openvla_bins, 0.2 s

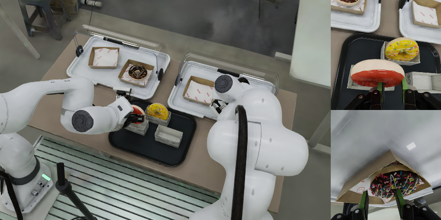R 354 -34 1328, 45 17 88, -52 -75 41, 49. L -109 30 1202, 42 -1 91, 91 4 -42, 33. Camera 1142, 0 -55 -84

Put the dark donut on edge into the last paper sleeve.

132 130 135 128 128 128 140 125 133 136 129 129 127 0
